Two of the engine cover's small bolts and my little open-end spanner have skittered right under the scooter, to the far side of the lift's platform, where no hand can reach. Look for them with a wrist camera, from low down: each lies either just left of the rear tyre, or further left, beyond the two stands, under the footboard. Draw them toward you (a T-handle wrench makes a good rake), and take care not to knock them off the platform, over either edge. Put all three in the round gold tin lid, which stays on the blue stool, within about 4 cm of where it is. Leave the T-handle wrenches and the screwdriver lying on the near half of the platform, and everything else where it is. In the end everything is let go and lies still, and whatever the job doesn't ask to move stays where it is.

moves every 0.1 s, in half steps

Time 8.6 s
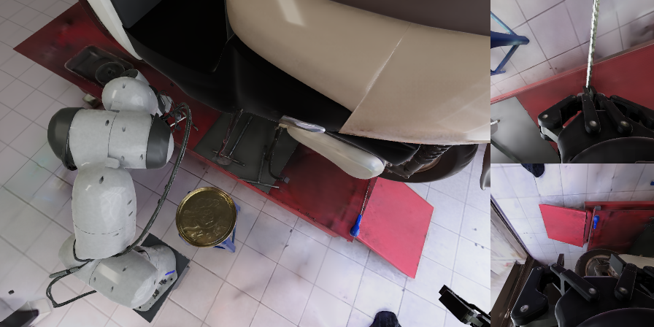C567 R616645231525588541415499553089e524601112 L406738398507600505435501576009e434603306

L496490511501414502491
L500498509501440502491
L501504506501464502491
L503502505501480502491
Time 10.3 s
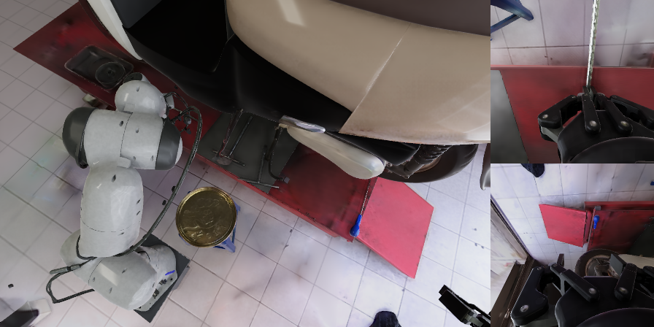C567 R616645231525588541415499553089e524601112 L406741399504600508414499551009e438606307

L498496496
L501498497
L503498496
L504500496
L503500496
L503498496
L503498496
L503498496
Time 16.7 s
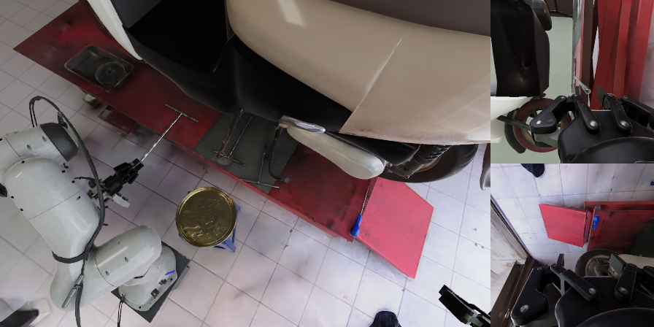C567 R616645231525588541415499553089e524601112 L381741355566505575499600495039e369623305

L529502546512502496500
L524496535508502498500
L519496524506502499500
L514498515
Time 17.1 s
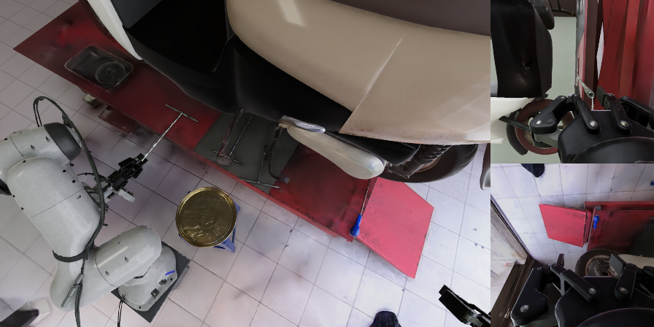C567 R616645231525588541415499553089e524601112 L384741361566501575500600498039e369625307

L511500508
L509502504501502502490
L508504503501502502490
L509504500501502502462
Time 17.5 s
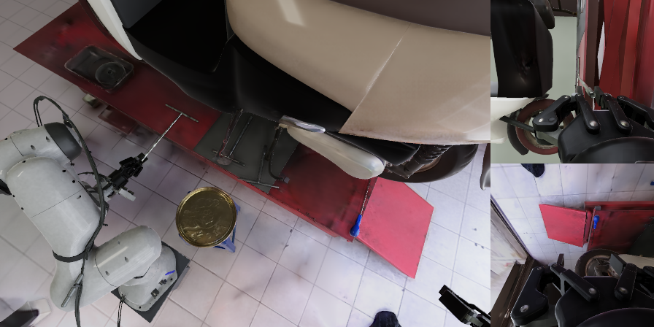C567 R616645231525588541415499553089e524601112 L384741362566500575500600499029e369626307

L509504500501502502470
L509504500501502502472
L509504500501502502481
L506502499501502502484
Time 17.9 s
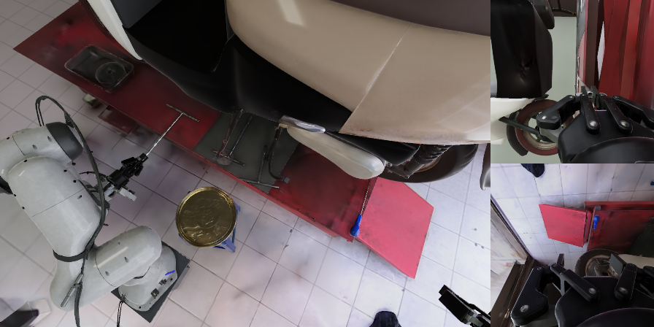C567 R616645231525588541415499553089e524601112 L385741362566501575500600499016e370626307

L504502498501502502484
L500500496501500502484
L500498496
L498498496
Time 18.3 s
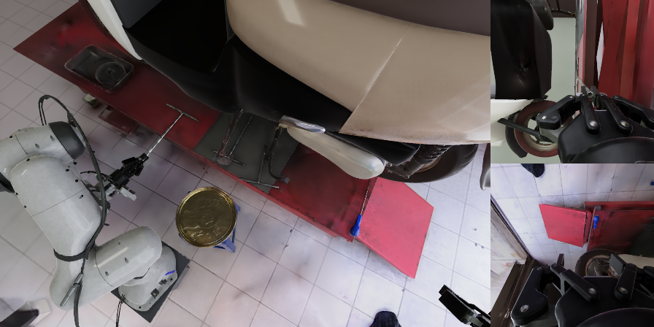C567 R616645231525588541415499553089e524601112 L386741362567501574500600498016e371626308

L498498496
hold
hold
hold
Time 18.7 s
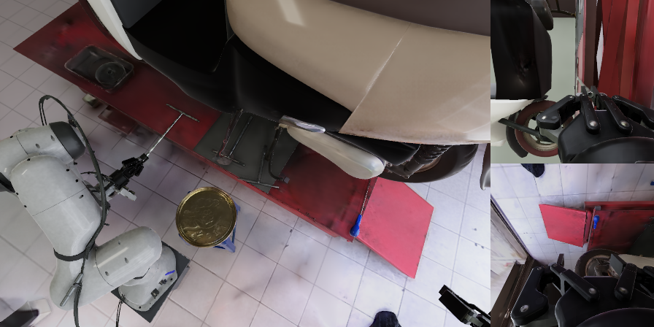C567 R616645231525588541415499553089e524601112 L385742362567501575499600499016e371625308

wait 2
L505472502
L512446505498498501490
L518422513
L523400520496496502490
L533392539489498505490
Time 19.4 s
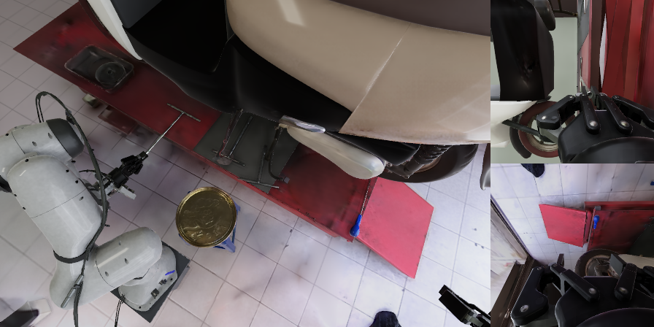C567 R616645231525588541415499553089e524601112 L387735363566502575498600499016e375620307

L543392555481498507490
L553394572476500510490
L561394583472500512490
L566396588470500512490
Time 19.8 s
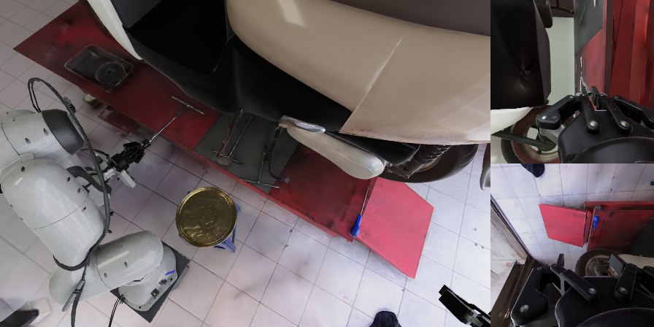C567 R616645231525588541415499553089e524601112 L393724373567514573491599490016e386605302

L567398590470500512490
L568400591470500512490
L563402591472498512490
L562406594473498513490
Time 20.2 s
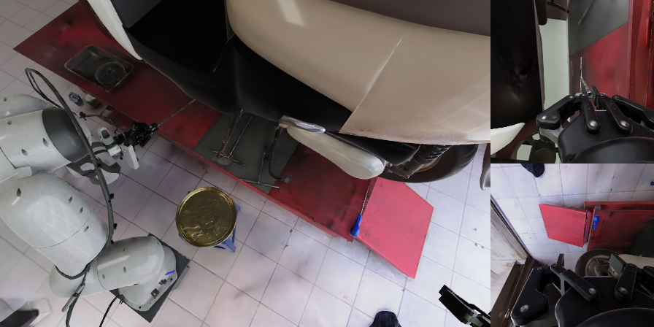C567 R616645231525588541415499553089e524601112 L404714387567529568482596477016e399593295

L559408600473498513490
L537428575480496510490
L519450547487496504490
L499470521492496502490
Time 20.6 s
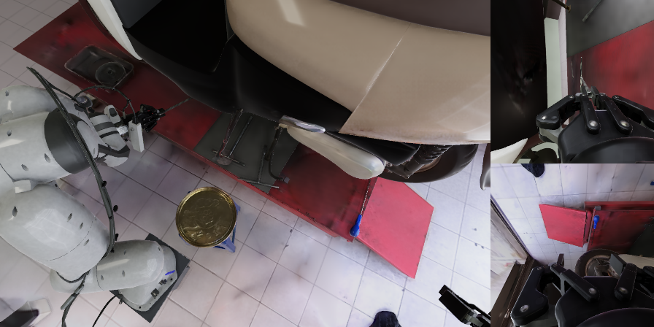C567 R616645231525588541415499553089e524601112 L412706397565538566478593469016e406588290

L487482506496496500490
L487484504
L489482505
L491480504
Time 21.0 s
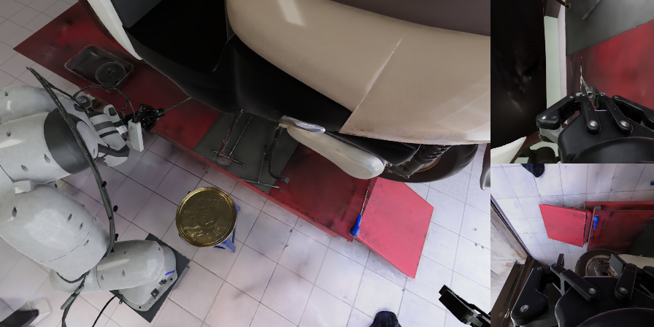C567 R616645231525588541415499553089e524601112 L411706398565539566478592468016e406588290

L494482505
L499486503
L501492502
hold
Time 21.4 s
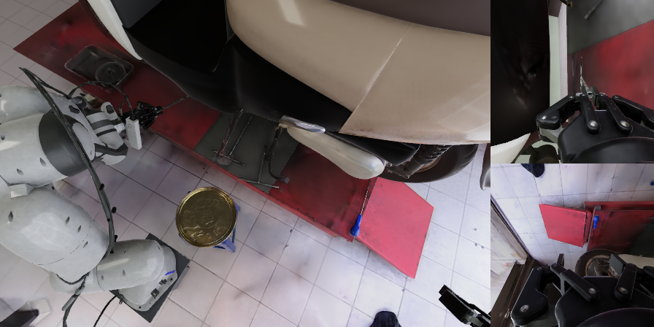C567 R616645231525588541415499553089e524601112 L410703398564539566478592467016e405587288

L504504498
L502504499
L501504497
L499504498
L499504498
L531542522516498492490
L562580548532494484490
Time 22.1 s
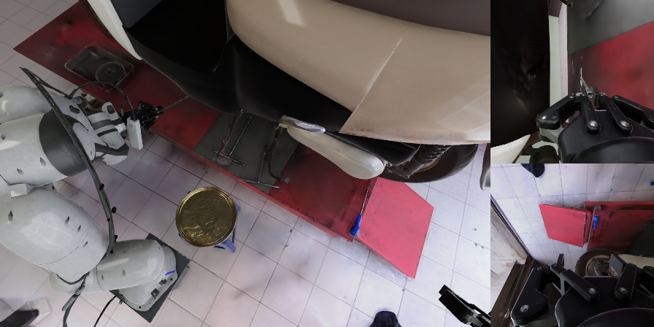C567 R616645231525588541415499553089e524601112 L412704399565536567480593469016e405589290

L588606579543492479490
L598626603545490478490
L591608634537492484490
L585580657530494489490
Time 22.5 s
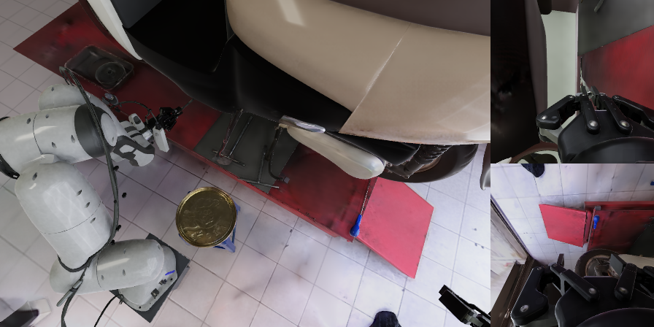C567 R616645231525588541415499553089e524601112 L428718410565518574491598485016e405602306

L578550671523496493490
L581530676518498496490
L571526652513498500490
L562532630505498502490
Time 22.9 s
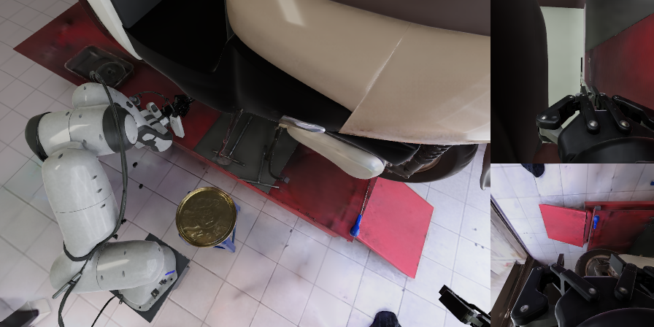C567 R616645231525588541415499553089e524601112 L439721432565510575493600493016e408615317

L542534593499498503490
L527534567496496504490
L513532545494496505490
L507530532492496506490
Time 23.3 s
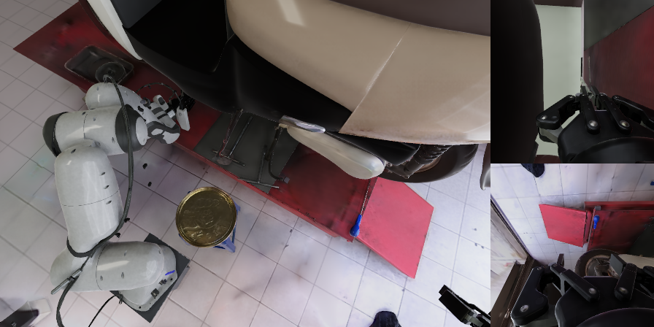C567 R616645231525588541415499553089e524601112 L443723440565513575491599490016e411620320

L508528525492496506490
L508528521490498507490
L509528513494498505490
L505528506
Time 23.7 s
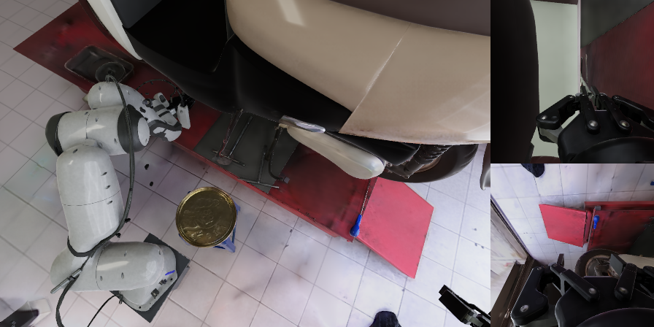C567 R616645231525588541415499553089e524601112 L444724442563517575490599487016e412620320

L495522485497500504490
L482516469496500504490
L473508451494500505490
L467500434494502505490
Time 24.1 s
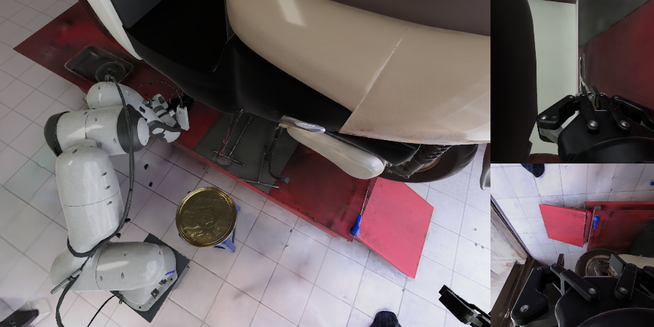C567 R616645231525588541415499553089e524601112 L441725440563519576489598485016e412619319

L460490415494502505490
L453484401492502506490
L448478385492502506490
L445474376492502506490
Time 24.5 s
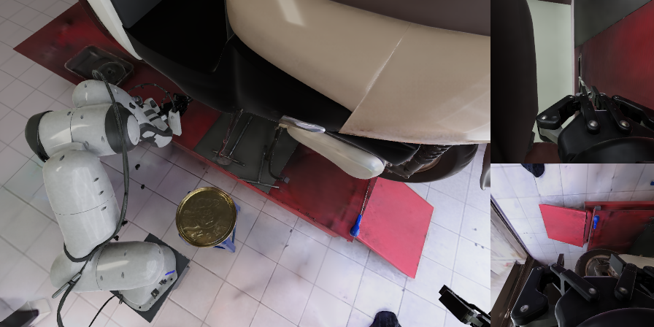C567 R616645231525588541415499553089e524601112 L434723430562524575486597481016e410611314

L443470367490502507490
L442466366489502505490
L444462365489502505490
L444460365489502505490
